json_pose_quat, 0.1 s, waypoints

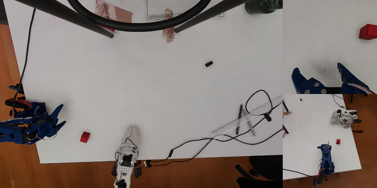R 126 1 64, 36 -2 -93, -13 -99 -3, 73. Camera 448 298 751, 0 -27 -96, 100 0 0
{"arm": {"position": [0.126, 0.001, 0.064], "rotation": [0.002, -0.981, 0.069, -0.182], "gripper": 0.073}}

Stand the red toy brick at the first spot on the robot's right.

{"arm": {"position": [0.148, -0.024, 0.077], "rotation": [-0.004, -0.983, 0.077, -0.165], "gripper": 0.056}}
